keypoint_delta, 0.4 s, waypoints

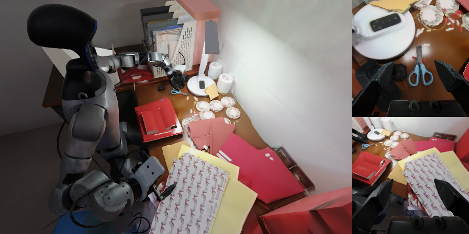R -35 467 140, 61 58 54, 63 5 -78, 82. L 29 602 683, 59 75 -29, -43 -1 -90, 82. Camera 647, 0 80 60, 100 0 0

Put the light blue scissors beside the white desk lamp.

L502503490519501539483500467
